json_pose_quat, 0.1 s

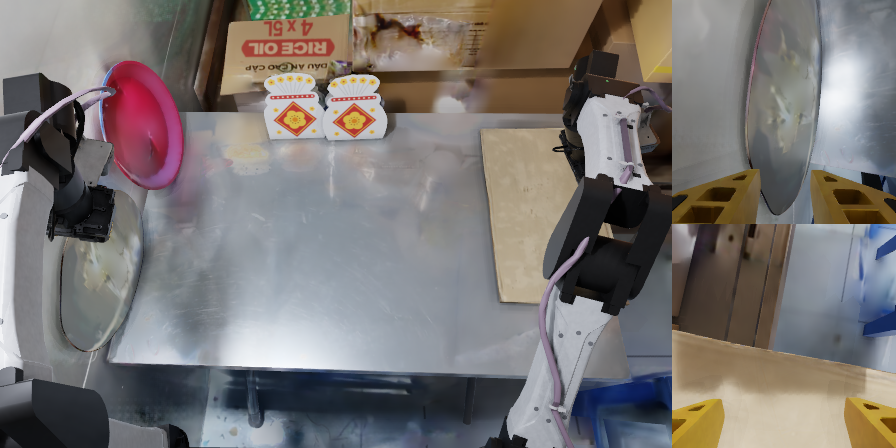R 493 -441 50, 10 -44 -89, -98 -19 -2, 61. L 294 336 231, 15 29 -95, -3 -95 -30, 25. Camera -12 -27 825, 46 4 -89, 1 -100 -4
{"right": {"position": [0.493, -0.441, 0.050], "rotation": [0.138, 0.748, -0.622, 0.183], "gripper": 0.061}, "left": {"position": [0.294, 0.336, 0.231], "rotation": [0.149, -0.986, 0.025, -0.072], "gripper": 0.025}}

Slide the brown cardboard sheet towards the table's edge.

{"right": {"position": [0.482, -0.473, 0.035], "rotation": [0.175, 0.703, -0.667, 0.176]}, "left": {"rotation": [0.149, -0.986, 0.024, -0.073]}}
